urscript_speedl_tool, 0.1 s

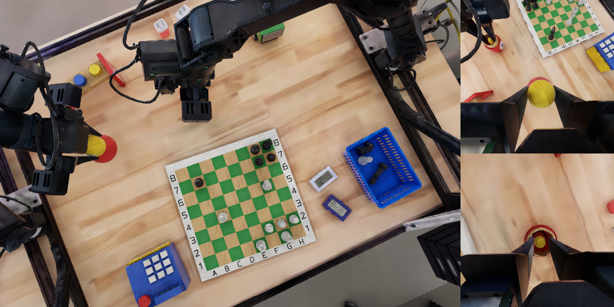R -90 653 224, -26 97 -1, -6 0 100, 23. L -264 559 78, 42 91 -4, -8 0 -100, 40. Camera 704, 0 99 11, 100 0 0

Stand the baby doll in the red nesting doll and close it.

speedl(in_tool([0.005, 0.003, -0.019, 0.00, 0.00, 0.00]), a=5) # right
rq_move(152) # right
speedl(in_tool([0.000, 0.000, 0.000, 0.00, 0.00, 0.00]), a=5) # left
rq_move(171) # left
